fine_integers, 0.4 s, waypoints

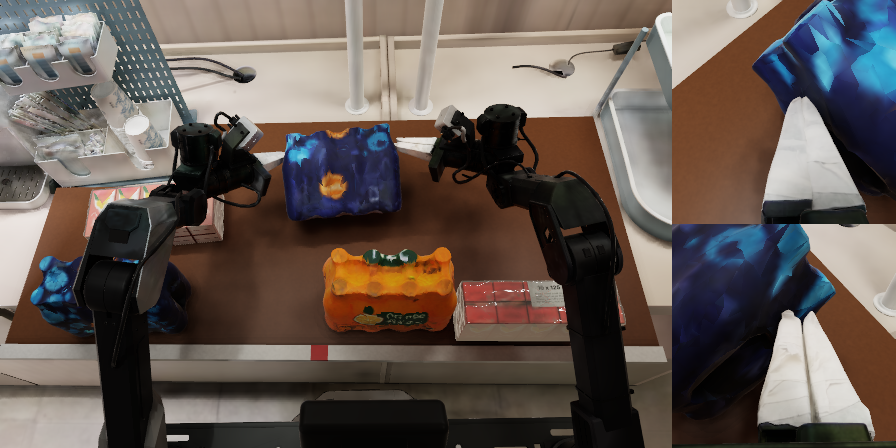R 556 -83 143, 42 88 -22, 90 -43 2, 0. L 534 147 149, 59 -67 -45, -76 -65 -3, 0. Camera -23 3 908, 47 4 -88, -1 -100 -6
55591,-8293,14283,-17223,-11049,-13892,0,53417,14690,14850,21453,-10053,13385,0

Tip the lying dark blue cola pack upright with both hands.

48630,-5204,18283,-15864,-11884,-13738,0,47354,9767,18850,20060,-10642,13763,0
